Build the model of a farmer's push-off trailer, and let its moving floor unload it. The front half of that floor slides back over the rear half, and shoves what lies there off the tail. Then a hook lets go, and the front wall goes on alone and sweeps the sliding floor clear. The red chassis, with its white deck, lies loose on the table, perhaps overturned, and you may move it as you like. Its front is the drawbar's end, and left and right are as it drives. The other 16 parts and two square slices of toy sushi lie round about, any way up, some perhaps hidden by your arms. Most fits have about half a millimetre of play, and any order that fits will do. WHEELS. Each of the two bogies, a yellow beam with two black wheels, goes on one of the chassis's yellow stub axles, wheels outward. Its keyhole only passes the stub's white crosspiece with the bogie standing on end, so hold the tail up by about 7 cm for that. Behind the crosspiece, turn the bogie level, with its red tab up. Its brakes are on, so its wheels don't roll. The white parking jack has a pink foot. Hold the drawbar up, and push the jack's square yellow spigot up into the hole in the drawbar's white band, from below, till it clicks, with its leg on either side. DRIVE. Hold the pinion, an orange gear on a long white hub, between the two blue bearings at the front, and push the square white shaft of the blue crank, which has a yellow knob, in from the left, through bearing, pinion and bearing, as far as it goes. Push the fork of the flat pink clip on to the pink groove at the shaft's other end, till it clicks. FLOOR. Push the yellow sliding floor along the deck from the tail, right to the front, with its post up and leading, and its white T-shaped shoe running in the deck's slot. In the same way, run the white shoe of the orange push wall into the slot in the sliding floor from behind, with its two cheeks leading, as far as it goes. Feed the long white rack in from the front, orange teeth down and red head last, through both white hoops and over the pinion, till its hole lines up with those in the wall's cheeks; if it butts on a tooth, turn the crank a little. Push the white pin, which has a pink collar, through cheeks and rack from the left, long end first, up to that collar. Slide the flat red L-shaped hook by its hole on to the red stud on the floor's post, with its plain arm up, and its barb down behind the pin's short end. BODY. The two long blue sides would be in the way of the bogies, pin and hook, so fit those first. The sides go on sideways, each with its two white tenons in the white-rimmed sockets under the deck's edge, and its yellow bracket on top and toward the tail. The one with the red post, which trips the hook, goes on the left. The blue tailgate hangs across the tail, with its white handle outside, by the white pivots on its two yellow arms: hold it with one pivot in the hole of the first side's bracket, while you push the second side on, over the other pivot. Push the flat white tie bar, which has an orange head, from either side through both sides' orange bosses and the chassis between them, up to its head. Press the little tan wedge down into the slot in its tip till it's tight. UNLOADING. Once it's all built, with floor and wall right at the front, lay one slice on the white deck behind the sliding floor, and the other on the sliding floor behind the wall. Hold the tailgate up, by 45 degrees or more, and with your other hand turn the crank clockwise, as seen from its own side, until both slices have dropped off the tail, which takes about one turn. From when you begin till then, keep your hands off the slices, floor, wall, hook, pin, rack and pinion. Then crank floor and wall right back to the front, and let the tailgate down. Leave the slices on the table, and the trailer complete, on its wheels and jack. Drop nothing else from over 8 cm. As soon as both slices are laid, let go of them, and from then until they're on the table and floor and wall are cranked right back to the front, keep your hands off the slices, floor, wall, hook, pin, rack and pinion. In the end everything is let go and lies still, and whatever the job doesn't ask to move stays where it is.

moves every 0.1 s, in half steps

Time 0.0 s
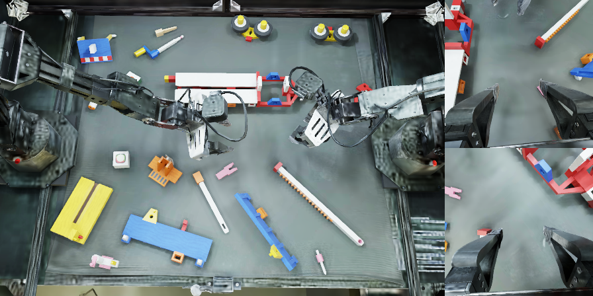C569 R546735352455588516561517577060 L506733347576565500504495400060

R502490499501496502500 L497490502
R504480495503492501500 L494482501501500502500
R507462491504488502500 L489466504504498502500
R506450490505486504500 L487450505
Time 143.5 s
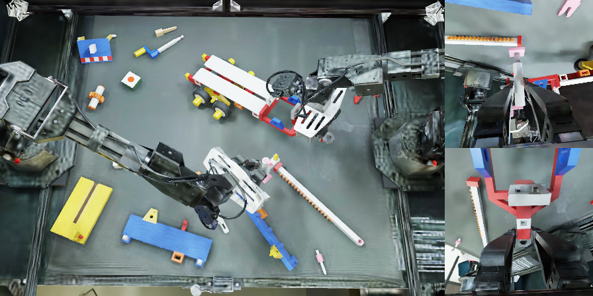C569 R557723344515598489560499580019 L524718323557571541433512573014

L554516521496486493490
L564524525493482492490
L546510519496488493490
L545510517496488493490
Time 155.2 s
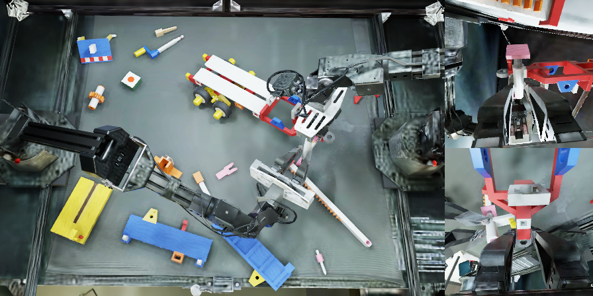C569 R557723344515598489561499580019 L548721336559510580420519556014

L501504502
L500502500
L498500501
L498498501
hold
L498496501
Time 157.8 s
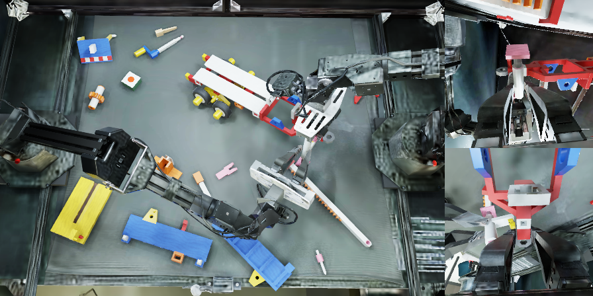C569 R557723344515598489560499580019 L548721336558509581419519555014

L498490501
L498484501
L499486498
L500494500
L502502499
L502512496
L504518495
L502524496
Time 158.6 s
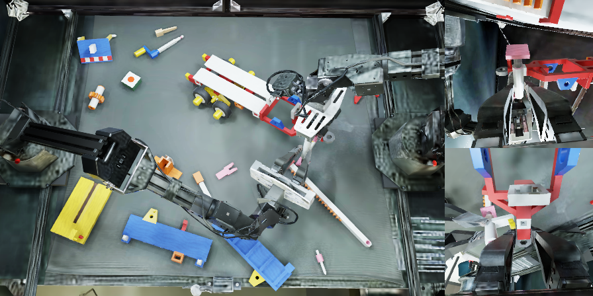C569 R557723344515598489560499580019 L548721336557508582419519555014

L505530492
L506536499503502498490
L505540501509504495490
L505544504514504492490
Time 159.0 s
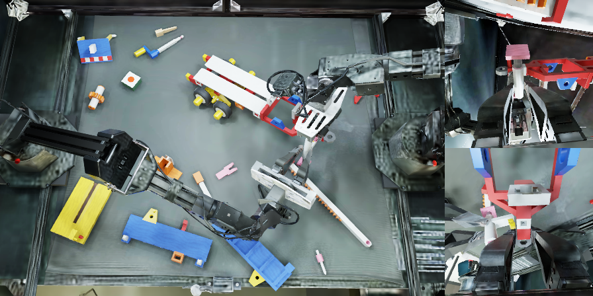C569 R557722344516598489560499580019 L548720335556506582419520554014

L500500500500500500490
R498504501 L500500500500500500490
R499506503 L502512503
R499504503 L502510503
R498504501 L501506502
R497504502 L501504502
R499506503 L501500502
R498504501 L499500503
R498504501 L498496501
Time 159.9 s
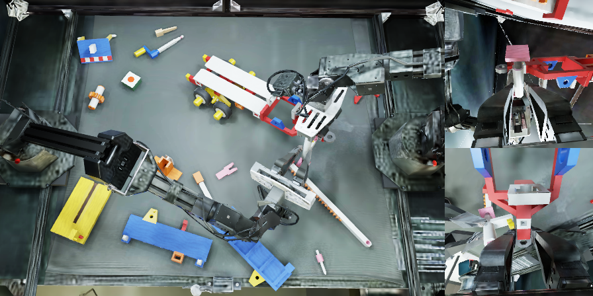C569 R557722344515598489560500580019 L547720335556504583419521554014

R498504501 L498494501
R498504501 L498492501
R498504501 L499494503
R498504501 L498494501
R498504501 L498492501
R498504501 L499494503502500499490
R498504501 L500496504505502497490
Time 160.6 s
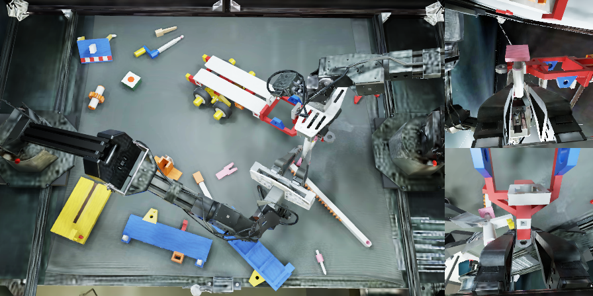C569 R557722344515598489560499580019 L547720335556505582419521554014

L501498506510502497490
R498504501 L502500511513502495490
R499504503 L504502514516502492490
R498504501 L506506518516504492490
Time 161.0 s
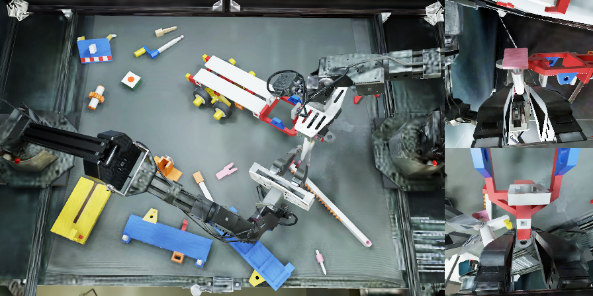C569 R557722344515598489560500580019 L547718335557499583420523555014

L500500500500500500490
L500500500
R498504501 L500506504
L502506503
L503508505508502498490
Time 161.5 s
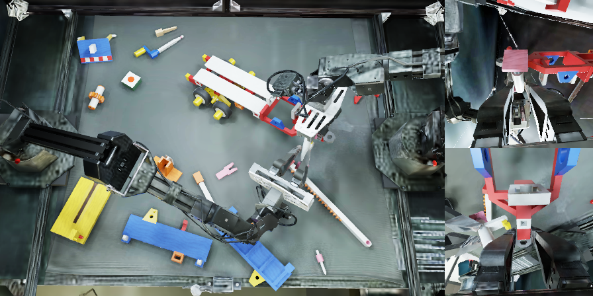C569 R557722344515598489560499580019 L546717334556498582420523555014

L504512511518502491490
L505516516525502487490
L500500500500500500490
R498504501 L500500500500500500490
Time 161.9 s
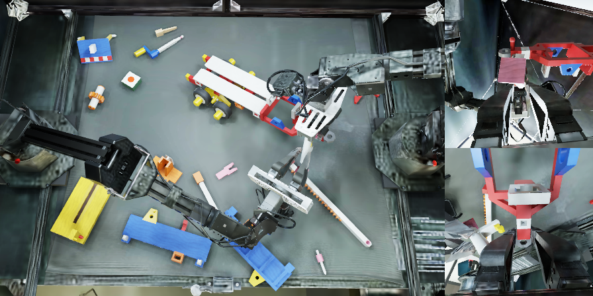C569 R557722344515598489560499580019 L546715332556489582421523557015

R498504501 L502506503
L502504503
L502506503
L496496498
L492486491
L489478486
L485468479
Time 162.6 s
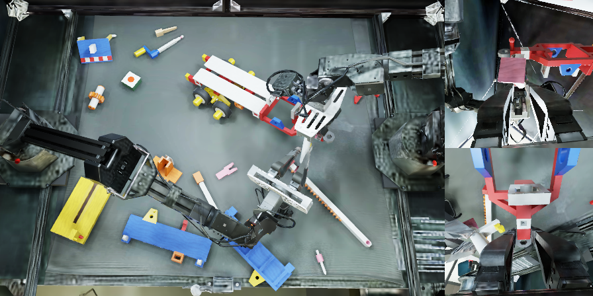C569 R557722344515598489560499580019 L545715332556490582421522557015

L483458475
L482450469
L484438465
L485428467499502494490
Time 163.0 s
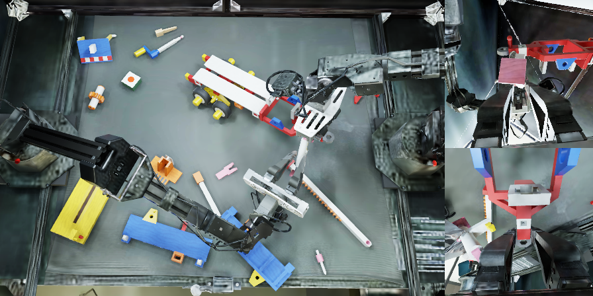C569 R557723344515598489560499580019 L543715330556491582420519557015

L485422471498502492490
L484420473498502492490
L484420473497502490490
L482420474497502490490
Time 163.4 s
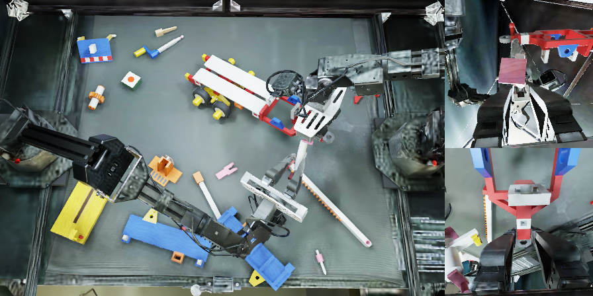C569 R557723344515598489560499580019 L541709326556491582420519557015

L487430478497502490490
L491440485496502493490
L493448492496500493490
L494450494498500492490
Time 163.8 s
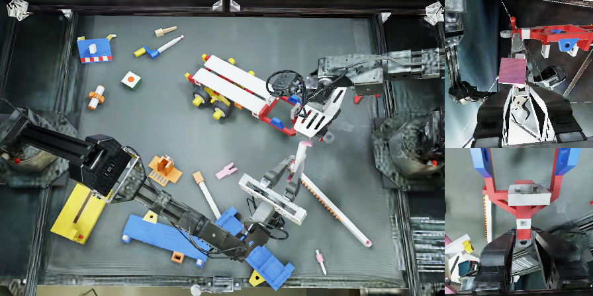C569 R557723344515598489560499580019 L540708325556491582420519557015

L495450491497502490490
L495450491497502490490
L496452493498502492490
L498458497499500494490
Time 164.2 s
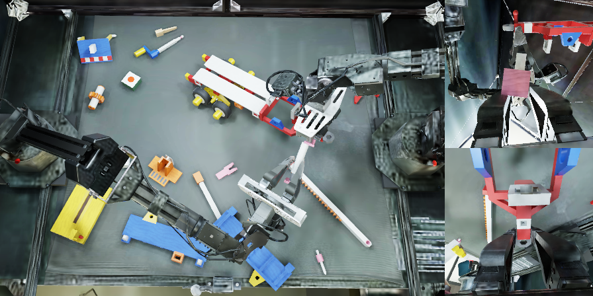C569 R557723344515598489560499580019 L540704323557491581421521558015

L498474501
L501492506
L503504510
L502506508
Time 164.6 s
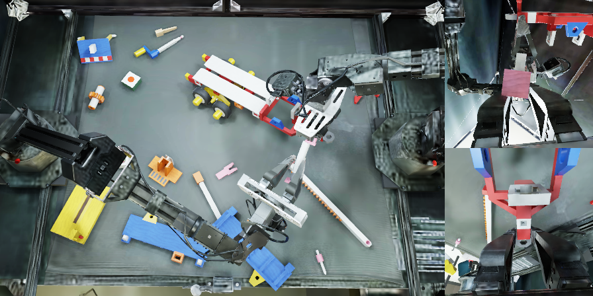C569 R557723344515598489560499580019 L540700323557490581422522558014

L501508506
L502508508
L502506508
L501510506
L501508506
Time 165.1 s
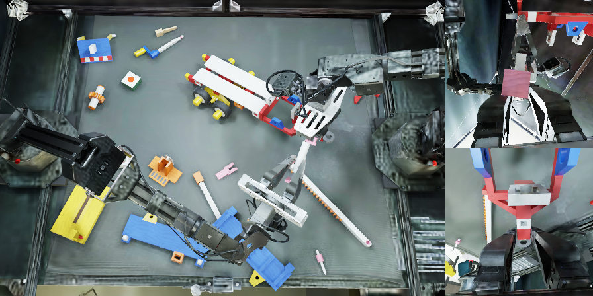C569 R557723344515598489560499580019 L540700323557490582422523558014

L501512506
L501510506
L501508506
L501506506
L500506504
L501508506
L500506504
L500504504
R503518498504500507490
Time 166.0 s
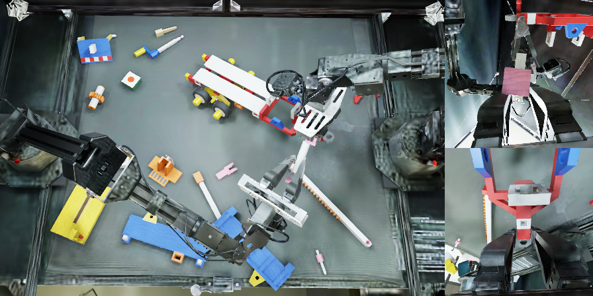C569 R557723344515598490560499580019 L540701323557490582421522558014

R508536493509500511490
R511548491512500516490
R512550488512498516490
R509534492506498510490
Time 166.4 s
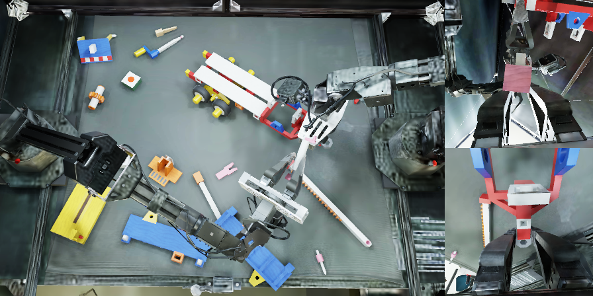C569 R557730343506600496562500579019 L540702325556491582421522557014

R510530494507496508490 L499498494
R512532493507496508490 L497494488
R514536492509494507490 L498494489
R515530494507494503490 L498490492
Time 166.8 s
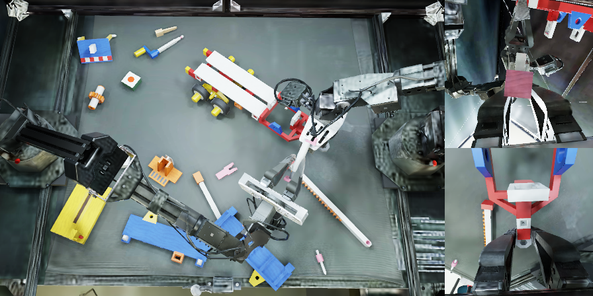C569 R556733343498600499563502577019 L540704324557492582421521557014

R519530496507492500490 L497484495
R521530497507492500490 L498484497
R524532497508492498490 L498480497501502495490
R526536496508490498490 L499480498
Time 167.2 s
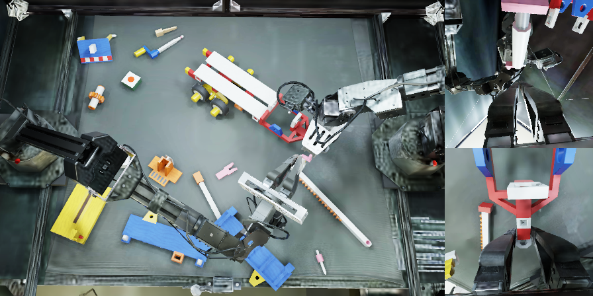C569 R557736343494600504562501578019 L540701325556488582421521557000

R519528493505494501490 L501498495
R518524494504496500490 L499512487
R515516494 L500512484
R513510495 L499510487
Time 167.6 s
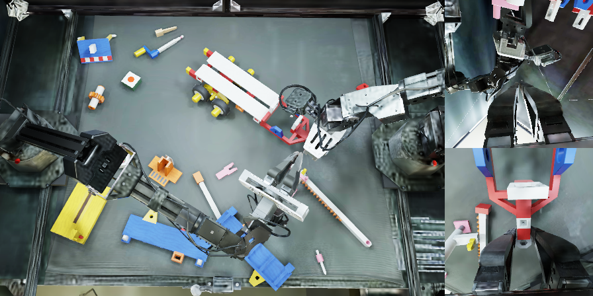C569 R557738343492599506562500578019 L540701325556489582421522557000

R514510496501496497490 L500508488
R514510496500496496490 L499504491
R514508496500496496490
R513508495500496496490
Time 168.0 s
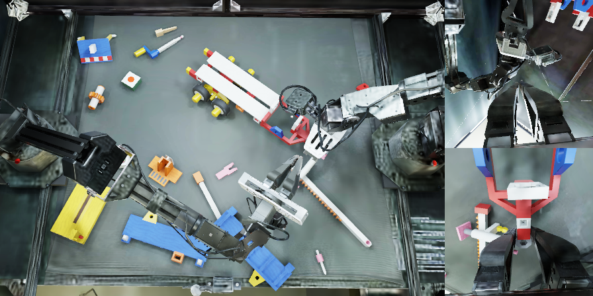C569 R558739343492599506562500578019 L540701324557490582421522558000

R511506496
R510506497
R505502497
L500504504
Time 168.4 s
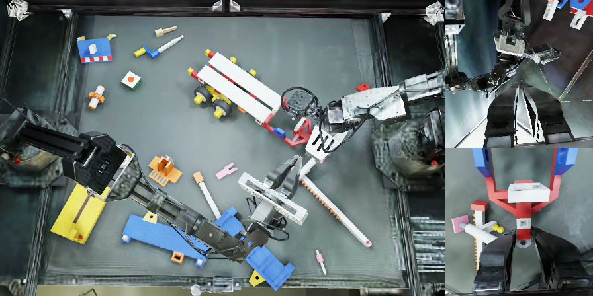C569 R559740343493600506561499579019 L540701324557490582421522558000

hold
hold
R500504500
R500508500
R500514500
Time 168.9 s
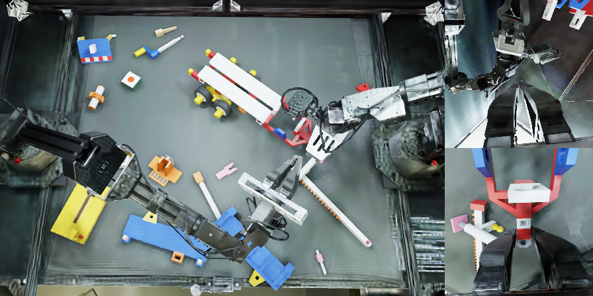C569 R559740342493600506561499579019 L540702324557490582421522558000

R498516501
R500516500
R498514501
R498514501
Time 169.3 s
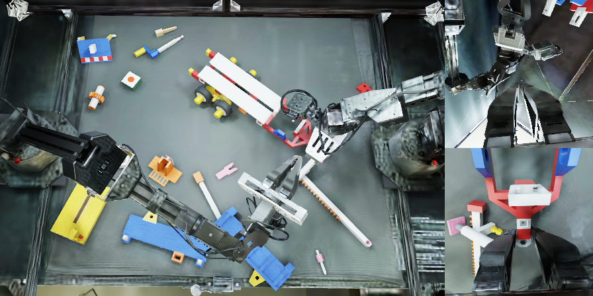C569 R559742342493600506561499579019 L540702324557490582421522558000

R498516501
R500512500
R500500500
hold
R500500500
R501498502
hold
R503500501500500500514
R501498502500500500510
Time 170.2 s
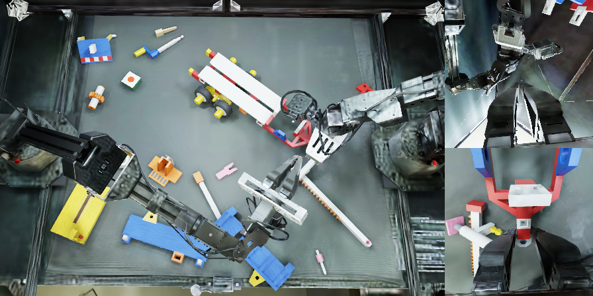C569 R560743342494600506560499580024 L540702324557490581421522558000

R501500502500500500508
R497498502
R495498503
R497498502
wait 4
R501488502 L498494508499496498540
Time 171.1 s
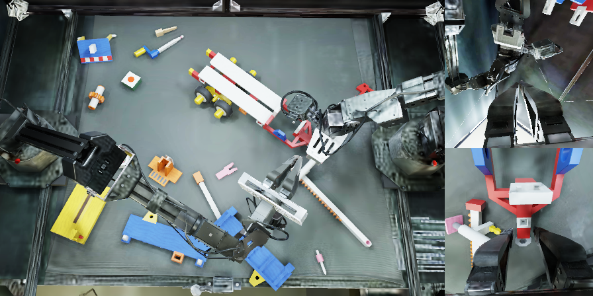C569 R560743342494600506560499580029 L540701324557490582421522558005

R500478500 L496484516498494497540
R500462500 L491474528499490494533
R496450498 L488464542498486492513
R503452510502514499500 L485456558495482491500
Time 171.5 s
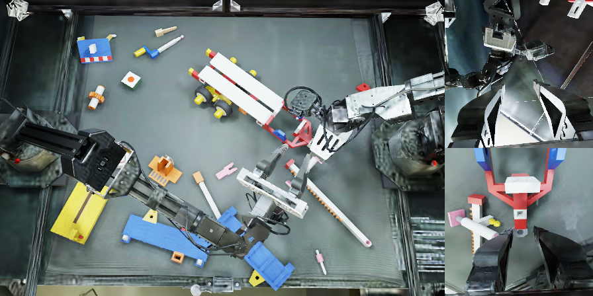C569 R561737342495600506561498579029 L538698328553489584419525554043

R513460518502528496500 L483452566494480490500
R515470526504538495500 L481446570493480488500
R514478527505540497500 L478446572496478489500
R508484521503530498500 L482454560494482490500
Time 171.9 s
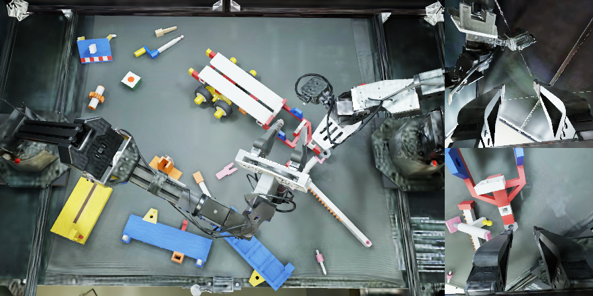C569 R565733345500600508576495565029 L535689339542489590415531544043

R506486518503526498500 L478460557495482491500
R503486517504528500500 L476456561494480490500
R503486517504530500500 L470452567493478488500
R501486513504530500500 L468452571491478489500
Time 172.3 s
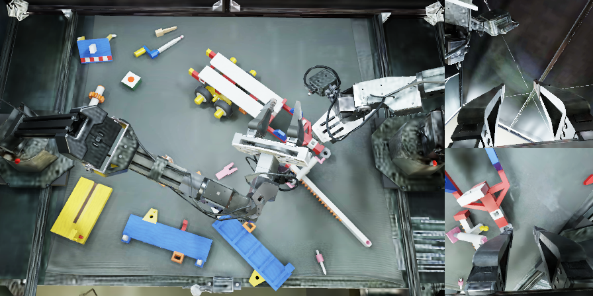C569 R567732347503599510585493552029 L531683347533489594413536535043

R501486513504530500500 L465454574491476489500
R500486512503528501500 L464454573491476489500
R496488509503520501500 L474468550493482492500
R496488509503520501500 L471470550491484493500
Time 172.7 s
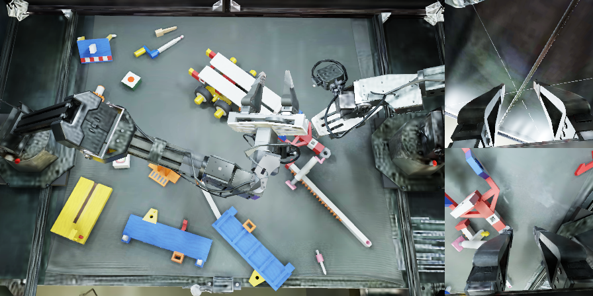C569 R568730349505599511593491536029 L525676359519492598412543521043

R495486508503524501500 L465466554491482493500
R496486509503530501500 L458462562490478492500
R495488508503522501500 L468476552494482494500
R494488506504520502500 L465478554492482495500
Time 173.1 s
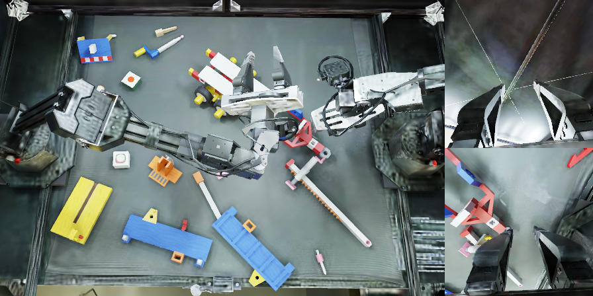C569 R569729349507599511597490522029 L519670368508496600412547509043

R493488504504524502500 L459472552491480493500
R493486504504528502500 L453468561490478492500
R490488503501520502500 L466480548492482495500
R489490502501520502500 L463480548491482496500
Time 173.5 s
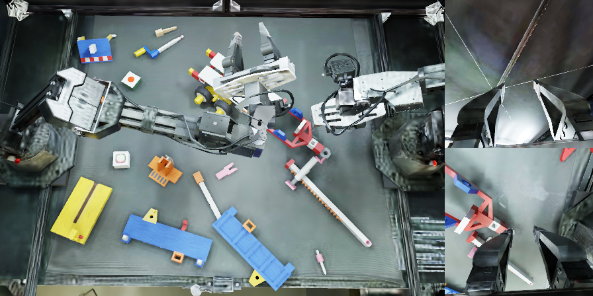C569 R568728349508599512599491508029 L512665376497500600414551498043

R488490500503524501500 L457478549490480494500
R489490497503528501500 L446470558488478491500
R492492498503520501500 L460478547491484493500
R488492496501518502500 L458480543491482493500
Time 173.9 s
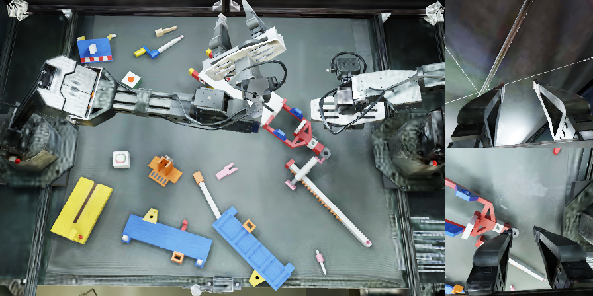C569 R567727349509599511599492492029 L504660384486506599417554486043

R484492493501522502500 L451482543489480493500
R482490490501526502500 L442480551486478492500
R488494491503518501500 L456484543489484493500
R484494489501518502500 L455484541490484494500
